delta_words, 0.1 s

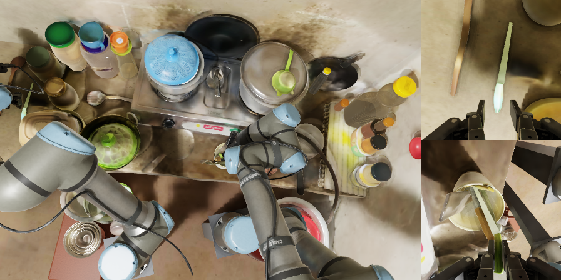R 167 1034 236, -46 86 -24, 11 -21 -97, 13. L -631 1126 436, 1 100 0, 100 -1 9, 38. Camera 1203, 11 96 27, 99 -11 0

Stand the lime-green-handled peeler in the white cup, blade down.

R right 3 down 8 away 1 tipaway 0 close 13 L right 0 tipaway 0 close 1
